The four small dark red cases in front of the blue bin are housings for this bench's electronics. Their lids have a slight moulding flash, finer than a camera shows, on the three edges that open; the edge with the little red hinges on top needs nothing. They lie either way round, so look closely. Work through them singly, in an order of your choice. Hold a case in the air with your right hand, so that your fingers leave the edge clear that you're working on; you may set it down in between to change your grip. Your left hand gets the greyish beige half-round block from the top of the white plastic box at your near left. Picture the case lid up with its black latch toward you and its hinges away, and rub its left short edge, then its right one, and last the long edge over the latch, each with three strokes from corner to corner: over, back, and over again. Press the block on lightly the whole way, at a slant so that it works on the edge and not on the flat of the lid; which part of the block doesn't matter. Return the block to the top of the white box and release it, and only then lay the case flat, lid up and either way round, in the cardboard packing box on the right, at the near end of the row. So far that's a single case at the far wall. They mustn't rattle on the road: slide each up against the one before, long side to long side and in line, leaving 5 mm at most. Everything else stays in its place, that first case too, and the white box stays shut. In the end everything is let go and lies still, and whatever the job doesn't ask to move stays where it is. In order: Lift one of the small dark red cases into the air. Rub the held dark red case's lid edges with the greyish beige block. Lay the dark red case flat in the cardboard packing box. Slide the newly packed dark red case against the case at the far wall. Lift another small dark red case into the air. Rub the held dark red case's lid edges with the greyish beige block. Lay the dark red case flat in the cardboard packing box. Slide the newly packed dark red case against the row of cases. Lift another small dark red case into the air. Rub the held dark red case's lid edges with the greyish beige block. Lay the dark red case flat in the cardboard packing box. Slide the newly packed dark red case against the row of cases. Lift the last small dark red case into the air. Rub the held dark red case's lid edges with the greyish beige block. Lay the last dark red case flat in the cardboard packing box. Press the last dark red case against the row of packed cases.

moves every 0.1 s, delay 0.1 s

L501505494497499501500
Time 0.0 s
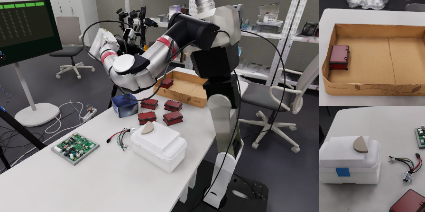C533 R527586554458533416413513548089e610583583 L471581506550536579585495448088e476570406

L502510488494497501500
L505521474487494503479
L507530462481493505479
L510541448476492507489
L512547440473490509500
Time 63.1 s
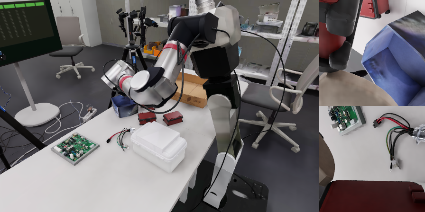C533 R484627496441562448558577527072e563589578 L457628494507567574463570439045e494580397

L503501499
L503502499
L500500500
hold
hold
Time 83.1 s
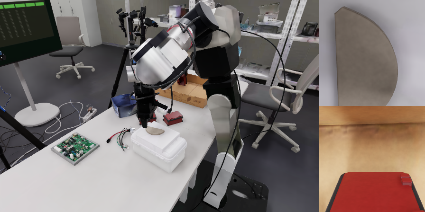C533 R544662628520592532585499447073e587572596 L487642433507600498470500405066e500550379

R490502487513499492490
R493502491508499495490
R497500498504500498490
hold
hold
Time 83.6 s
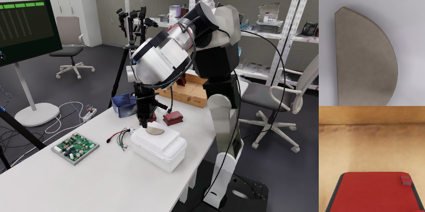C533 R540663622529583547586500448073e578579592 L487642433507600498470500405066e500550379

hold
hold
R498500499501500499507
R497500497
R492504488
R490507483
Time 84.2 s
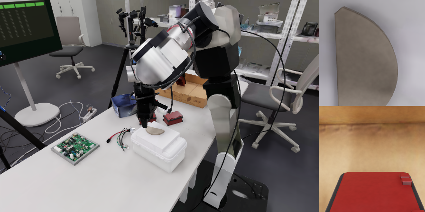C533 R539663621530582548585499448073e577580591 L487642433507600498470500405066e500550379

R487512479498499501500
R486515478497499502500
R486517478497499503500
R487518479496499503500
R490520482495500503500
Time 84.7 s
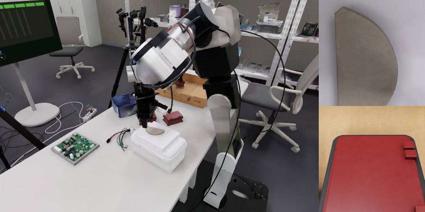C533 R533669611527585545586500449073e573584587 L487642433507600498470500405066e500550379

R491521484494500504500
R494519488494500504500
R496517491494500503500
R498511494496500501500
R500506496498500501500
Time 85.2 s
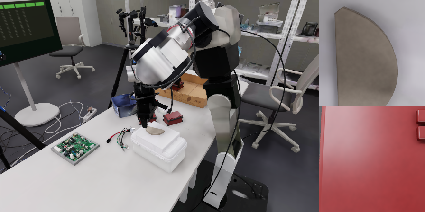C533 R529678605522590537586500449073e571588583 L487642433507600498470500405066e500550379

R500503497498500501515
R500502498499500500515
R500501499500500500509
hold
hold
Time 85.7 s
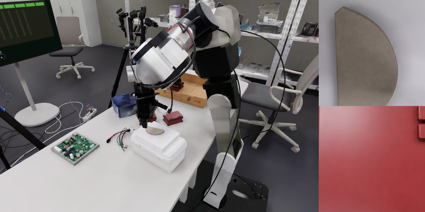C533 R529679605522591536586500448087e572588583 L487642433507600498470500405066e500550379

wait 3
R501498502498499503500
R503495504497499506500
R509494511495499511500
R510495512493498515500
R514495516492498518500
R513495516490498521500
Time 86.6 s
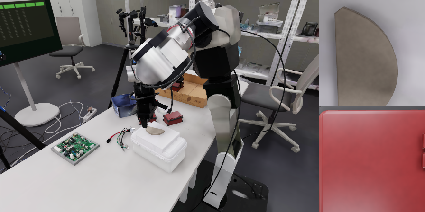C533 R531677608502596527586512451087e585583589 L487642433507600498470500405066e500550379

R514496515492498516500
R511497512494499512500
R504499507496499508500
R504499508499500503500
R496499506
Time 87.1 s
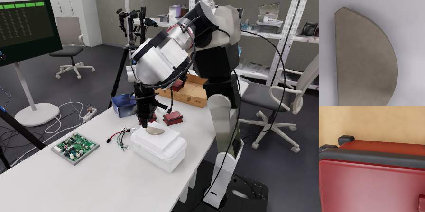C533 R535676613478596515583527451087e599577592 L487642433507600498470500405066e500550379

R493500508
R489500507
R489500507
R490499507
R492499505
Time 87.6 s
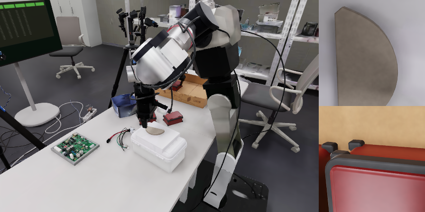C533 R530676617477596515583527451087e596578592 L487642433507600498470500405066e500550379

R495500504
R496500504
R497500503
R498500501
hold
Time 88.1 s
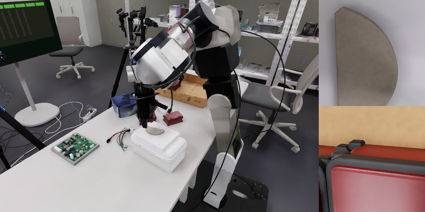C533 R528676618477596515583527451087e593578592 L487642433507600498470500405066e500550379

hold
R501495498
R502491495
R500475491
R495460488
R490449487
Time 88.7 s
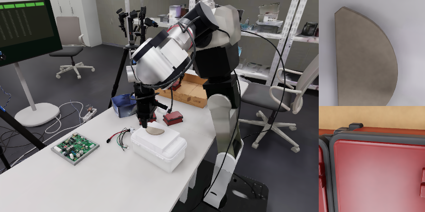C533 R528668615478596514583527451087e596575594 L487642433507600498470500405066e500550379

R491446484
R493459488
R496475493
R499489498
R499496500
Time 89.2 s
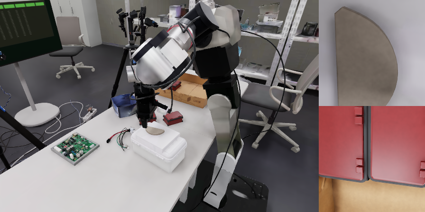C533 R524649609477596515583527451087e599566598 L487642433507600498470500405066e500550379

hold
hold
R500499494500497499500
R500498488499493498500
R500498473498484496500
R500498461498477494500
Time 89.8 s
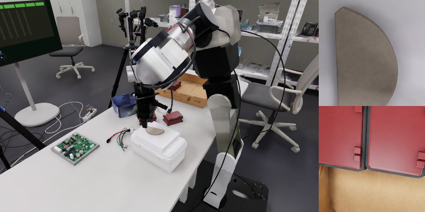C533 R524648605478597512587525458087e598566598 L487642433507600498470500405066e500550379

R498498447497469493500
R498498438497463493500
R498499434498459494500
R498500434498458495500
R497501434498458496500
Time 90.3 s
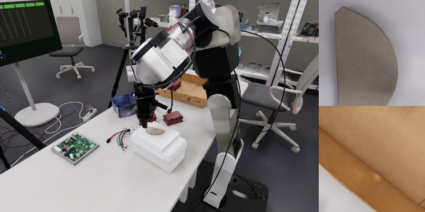C533 R524648575488599497597512520087e590569597 L487642433507600498470500405066e500550379

R497502435499456497500
R497504435500455499500
R498505435501455500500
R498506434502454501500
R498506435502453502500
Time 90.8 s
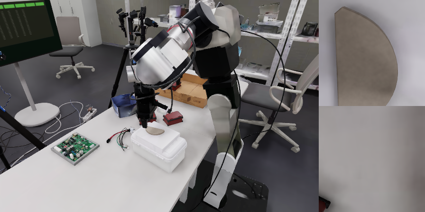C533 R524650541497600492551508586087e572580589 L487642433507600498470500405066e500550379

R498508435503453502500
R498510437504454503500
R498509446504459503500
R498508455505466503500
R498506470504478502500
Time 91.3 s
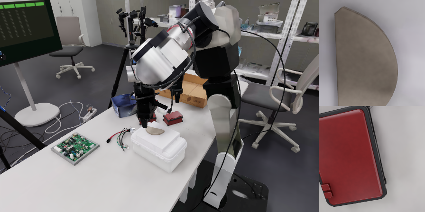C533 R523654509498600496471503596087e550587571 L487642433507600498470500405066e500550379

R500504482502486501500
R499503494501494501500
R499501498e495496499
Re495496501
hold
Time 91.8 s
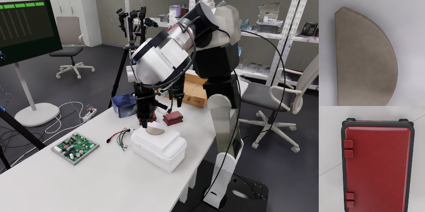C533 R523655501496600498455500589087e544588564 L487642433507600498470500405066e500550379

hold
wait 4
R501506501499500502500 L502502500
R501512501498500505500 L504504499500501501500
R504525502496500510500 L508510498501501503500
R505535501493500514500 L513514498501502504500
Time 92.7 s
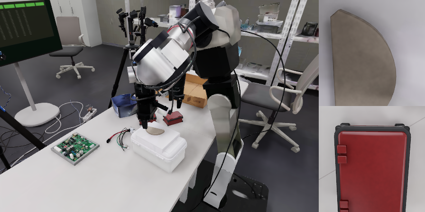C533 R522659502490599496455499589087e547588566 L488643433505600498469500405066e501551379

R507535502494500512500 L515515498501502503500
R505531502495501510500 L513515499502501502500e512508498
R502523500497501506500 L508515499e507508500
R501518500 L504514498
R495517497 L500511500
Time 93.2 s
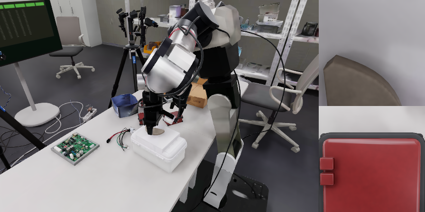C533 R524675503473595487456499590087e559594569 L493651432501600500467500406066e507556377

R494520496 L500510501
R495517496 L500506501
R497514496e505507491 L500503501
R498508497e505505494
R499503498
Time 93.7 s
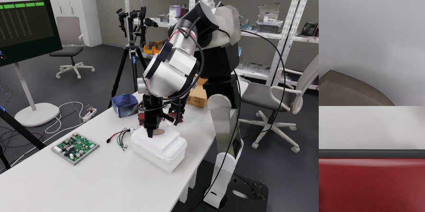C533 R521683502473595487456499590087e559596565 L493654432501600500467500406066e508559378

R498501498500499501460 L499500501500501501460
R499500498500499501460 L499500501500501501460
R500499498499500500460 L500500501500500500460
R501500498499500500460 L500500500500500500460
R501500498500500500460 L500500500500500500460
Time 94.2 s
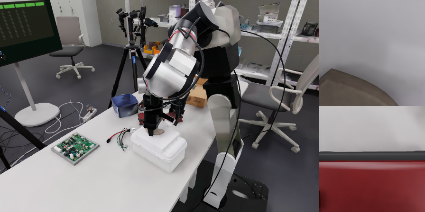C533 R521684502472595487456499590073e560597565 L493654432500600500467500406045e508559378

L500500500500500500460
hold
hold
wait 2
R500494500 L500496500
R500487500 L500492500
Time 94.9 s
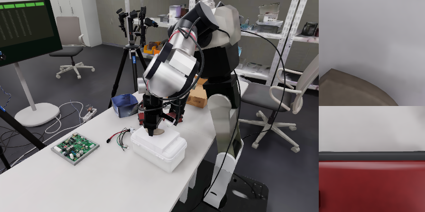C533 R521683501472595487456499590073e560597565 L493654432500600500467500406045e508559378

R498473501499502500490 L499485502
R496462502499504499490 L498481503501501499490
R493461502498511495490 L491482512504502498490
R490465503497518492490 L485483520506503498490
R486469504495528488490 L477481531510505497490
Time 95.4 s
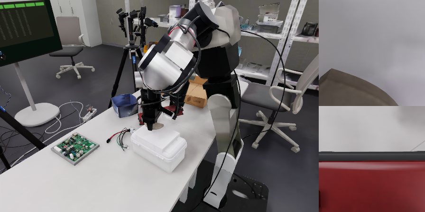C533 R521668502477597488467504594073e558594568 L491647435503600504465504406045e504553378

R484471504493535485490e498505491 L474478538512506496490
R482470504491539483490e499506489 L469472547517507497490
R483471504491541482490 L469467555521509496490
R482470504490540482490 L472464557524510497490
R483470504489540481490 L476461559526510499490
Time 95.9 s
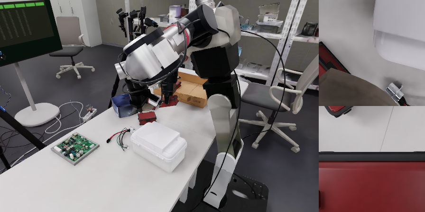C533 R513653504498599483537516591073e555595564 L478633459514593533454535419045e493550383

R482470505489540480490 L484459558528510500490
R482470504488539480490e488489507 L489458558530510501490
R482470504486537480490e489486514 L496457556531509502490
R480469507486535481490 L501456555532508503490
R481470506485535479490 L508456552532507504490
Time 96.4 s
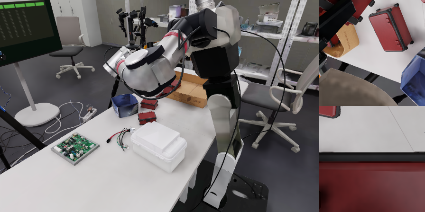C533 R505637506514589456592504539073e551592565 L473611489523565573440568458045e492563388

R482470505483533478490 L513456549532506505490
R483471504482530479490e500492513 L516463540528505504490
R483471504481528479490e502491516 L518468534524504504490
R486478506485520483490 L518480523518502503490
R489482504487515488490 L517489516514501502490
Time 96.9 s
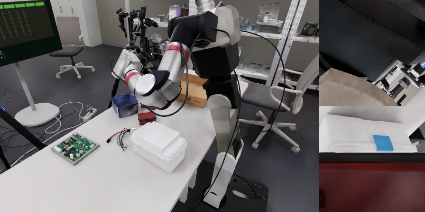C533 R496622507512564424594469489073e551590569 L480592510527525593430572501045e498583397

R493489502492509492490 L514502507508501501490
R496495501496504496490e500496506 L511509502504500500490
R498497500e500494508 L506510499
R499500502 L503507499
L501503499
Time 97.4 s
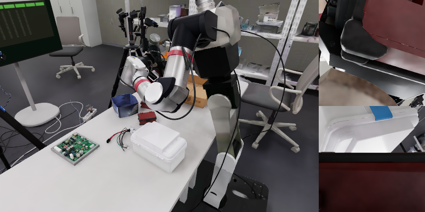C533 R494618508510554417589457483073e552589570 L485594513527515595429570509045e505590400

hold
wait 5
R499498500
R499498500
hold
hold
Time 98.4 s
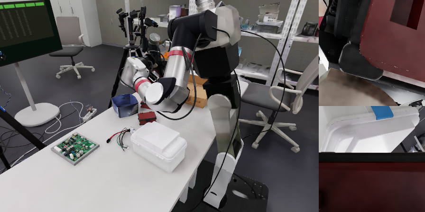C533 R494617508509554417589458482073e551589570 L485594513527515595429570509045e506590400

R498496502
R498495502
R499497501
R499498500
R499498500
R499498501
R499498501
R499498500
hold
hold
R500500500
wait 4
R500501499
L499498501
R501501499 L498494502
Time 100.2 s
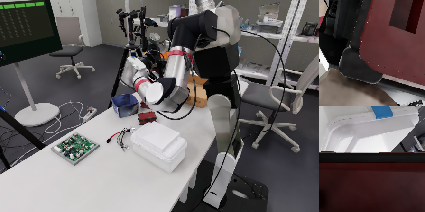C533 R493616508509555417589457482073e551589571 L485594513527514595429570509045e506590400

L498494502
R501503500 L499496502
R501503500 L499498503
R501502500 L500499503
R501501500 L502502501
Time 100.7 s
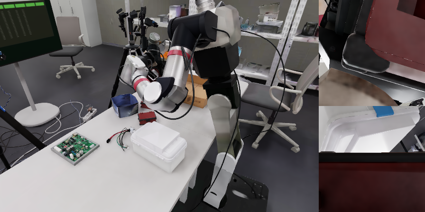C533 R493616508509554416589458482073e551589571 L485593514527515595429570509045e505589400

R500500500 L503505499
L501504499
hold
R500499500
R500498500
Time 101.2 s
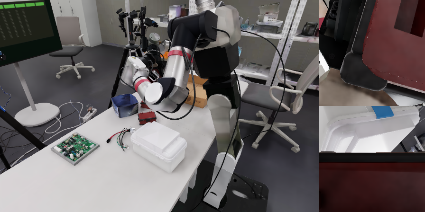C533 R493616508509555417589457482073e551589571 L486594514527515595429570509045e505590400

L498501501
L497502501
L494503502
L491505502
L489506502
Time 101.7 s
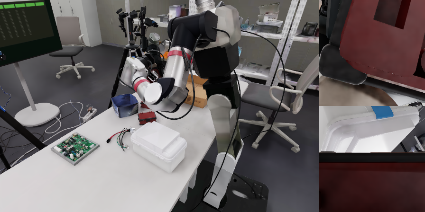C533 R493616508509555417589457482073e551589571 L484594514527515595429570509045e505590401

L489506502
L489506502501500500490
L489506502
L489506502
R499499500 L489506502
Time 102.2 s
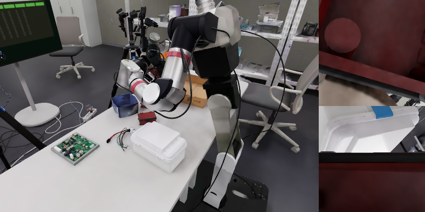C533 R493616508509555417589457482073e551589571 L479597515528513595430570511045e503592405

R499500500 L489507502
L489507502
L489507502
L489506502
L489506501
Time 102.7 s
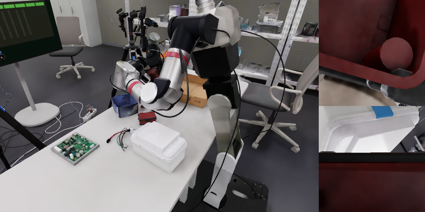C533 R493616508509555417589457482073e551588571 L474599516527513595430570511045e500593408

R500500500 L490507501500499500490
L492506501
L494505501
L496503500
L498503500
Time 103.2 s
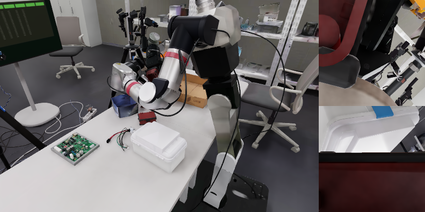C533 R493616508509555417589457482073e551588571 L470601517527512596430570511045e499594410

L499502500
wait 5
L502501499
L503500499
R500501500 L506499499
L510498498
